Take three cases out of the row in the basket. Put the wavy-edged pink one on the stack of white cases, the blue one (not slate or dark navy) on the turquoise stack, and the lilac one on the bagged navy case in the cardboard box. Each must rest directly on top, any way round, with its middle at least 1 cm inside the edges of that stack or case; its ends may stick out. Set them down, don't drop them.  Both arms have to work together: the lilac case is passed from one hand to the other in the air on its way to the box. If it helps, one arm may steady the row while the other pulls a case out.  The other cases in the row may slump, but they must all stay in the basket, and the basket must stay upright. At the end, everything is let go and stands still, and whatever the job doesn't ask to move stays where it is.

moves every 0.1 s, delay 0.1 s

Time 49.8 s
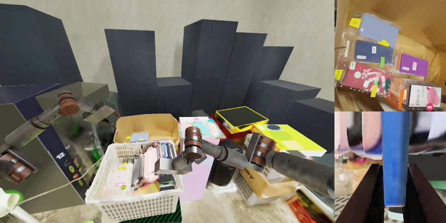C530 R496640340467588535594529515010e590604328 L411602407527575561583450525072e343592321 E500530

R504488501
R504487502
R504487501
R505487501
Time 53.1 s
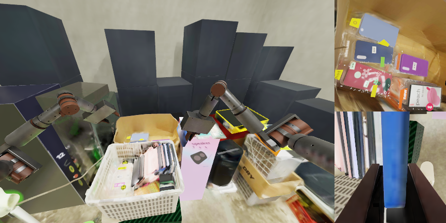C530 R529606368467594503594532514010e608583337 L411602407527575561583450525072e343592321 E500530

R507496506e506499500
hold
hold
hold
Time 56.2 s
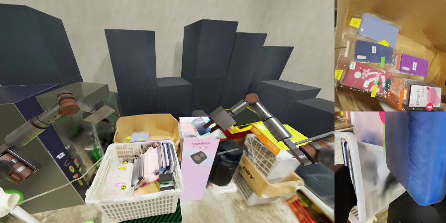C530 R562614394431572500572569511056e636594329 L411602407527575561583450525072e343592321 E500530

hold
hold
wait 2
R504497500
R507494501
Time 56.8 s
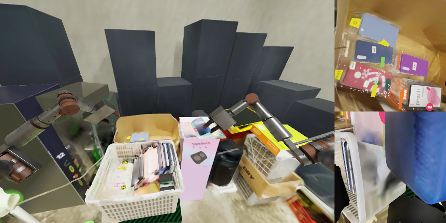C530 R562613394431572501572569511058e637594329 L411602407527575561583450525072e343592321 E500530

R508495502
R509494502
R509494501
R509494502
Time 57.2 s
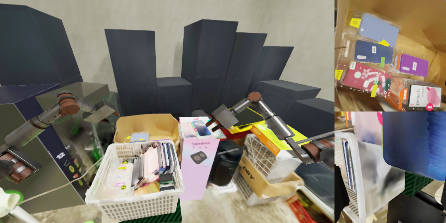C530 R566611395431572501572569511058e638592329 L411602407527575561583450525072e343592321 E500530

R506491499
R503487496
R503487496
R503489497
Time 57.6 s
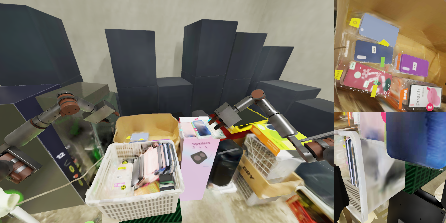C530 R568606394431572501572569511058e639590329 L411602407527575561583450525072e343592321 E500530

R502489496500500500472
R501488494500500500472
R501488494500500500492
R501488494
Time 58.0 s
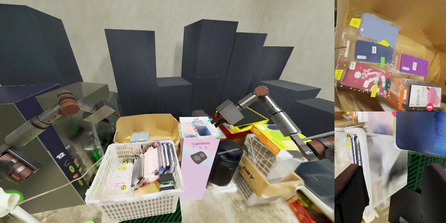C530 R569601391431572500572569511032e641588329 L411602407527575561583450525072e343592321 E500530

R501488494
R501490495
R501495498
hold
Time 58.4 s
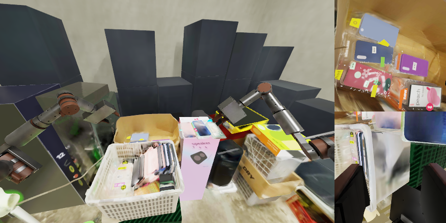C530 R569597389431572500572569511032e641587329 L411602407527575561583450525072e343592321 E500530

hold
hold
R490504496499499497500e493500503
R465515487497499489500e476499510
R439523477497500481500e456497516
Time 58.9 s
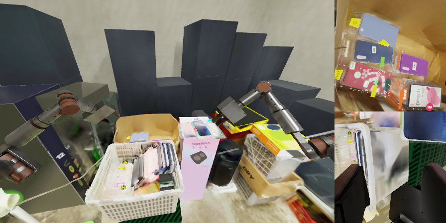C530 R564600387437578499577563508032e635586331 L411602407527575561583450525072e343592321 E500530

R427522470501501476500e443493517
R429515469505503477500e439490515
R441508473508503482500e447489510
R463502483507501489500e466492505
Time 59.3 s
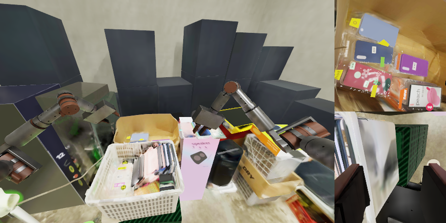C530 R535608375466594506594534506032e616584336 L410602406527575561583450525072e343592321 E500530

R485499493503500496500e486496502
R497499499
hold
hold
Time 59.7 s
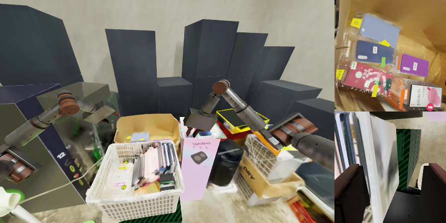C530 R531608373469595508595531507032e608583337 L411602407527575561583450525072e343592321 E500530

hold
R496505498502500499500e497503499
R483517493505501496500e488507499
R468530485509502493500e476512497
R456535478514502492500e466515495
R448533471517501495500e462517493
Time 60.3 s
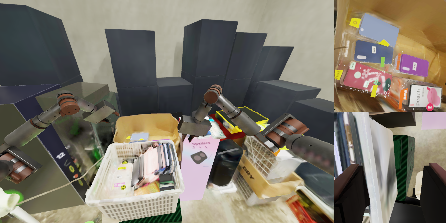C530 R520619368479595523598520506032e601586336 L411602407527575561583450525072e343592321 E500530

R446527466517499499500e462517491
R449518464516497502500e465515490
R457510467513496504500e471511491
R474505478508497503500e483506494
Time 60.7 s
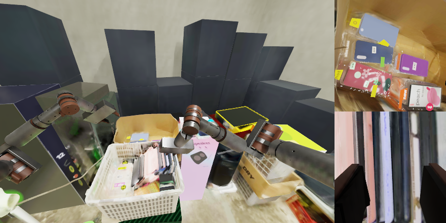C530 R498627354476586545597520514032e588592332 L411602407527575561583450525072e343592321 E500530

R490502490503499501500e493502497
R498500498
hold
hold
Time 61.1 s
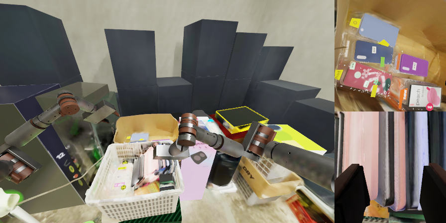C530 R495627351474585547597521516032e584593331 L411602407527575561583450525072e343592321 E500530

hold
R500502500
R499503500
R499503500
R500502500
R500503500
R500503500
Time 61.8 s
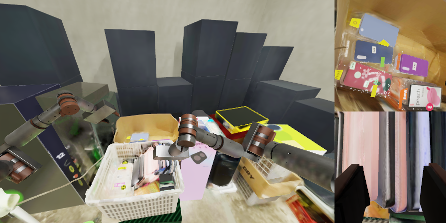C530 R495628351474585547597521516032e585594331 L411602407527575561583450525072e343592321 E500530

R500503500
R500503500
hold
R500502500
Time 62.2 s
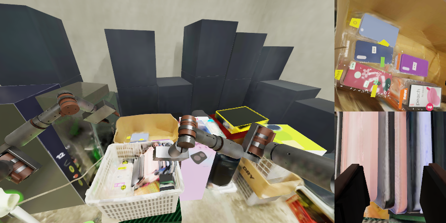C530 R495629351474585547597521516032e585594331 L411602407527575561583450525072e343592321 E500530

R499502500
R499503500
R500503500
R500502500
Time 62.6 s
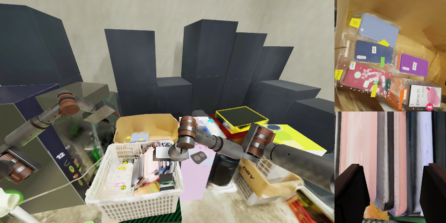C530 R494630351474585547597521516032e585595331 L411602407527575561583450525072e343592321 E500530

hold
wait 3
R500505500
R500510500
R501508500
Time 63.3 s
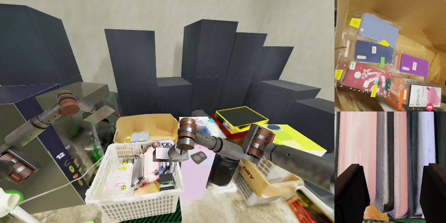C530 R494632351474584547596521516032e585596330 L411602407527575561583450525072e343592321 E500530

R501504500
R500503500
R500503500
R500504497
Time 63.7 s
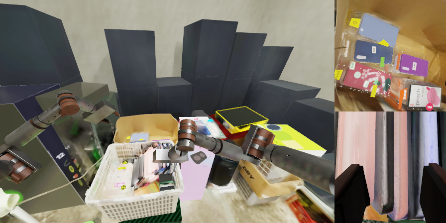C530 R494633351473584547596521516032e585597330 L411602407527575561583450525072e343592321 E500530

R500504495
R500504495
R500504494
R501505494
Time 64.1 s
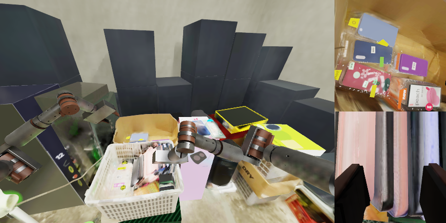C530 R494634350473584548596522516032e585597330 L411602407527575561583450525072e343592321 E500530

R501505494
R500504493
R501503492
R501502492
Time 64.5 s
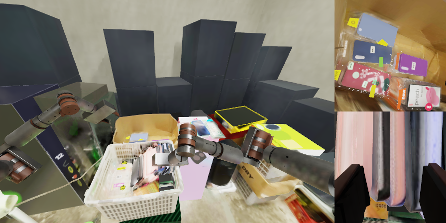C530 R494634347473583548596522516032e585598329 L411602407527575561583450525072e343592321 E500530

R501503491
R501503491
R501503491
R501503491
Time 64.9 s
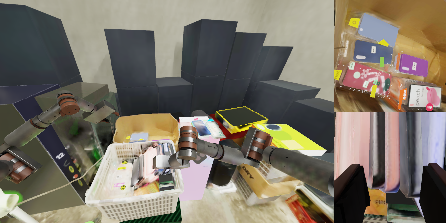C530 R494635345473583548596521516032e584599329 L410602406527575561583450525072e343592321 E500530

R501503491
R503497493
R505492495 B501501495
R505490497 B501501493
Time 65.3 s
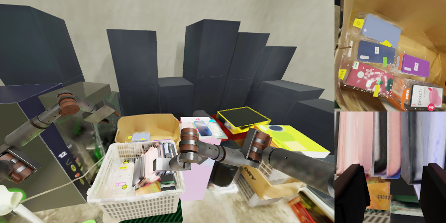C530 R496635341474584547596521516032e585599329 L410602406527575561583450525072e343592321 E500530

R504494499498500500500 B501501492
R504500499496499500500 B501501495
R505502499495499500500
R504502499496500501500
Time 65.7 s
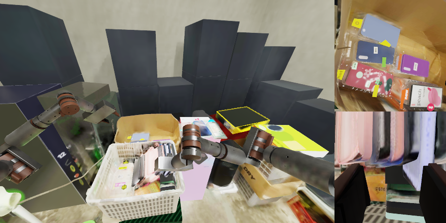C530 R498633340474587542596522515032e586599329 L411602407527575561583450525072e343592321 E500530

R503501499497499501500
R504501499497499500500
R503501499497500500500
R502501499
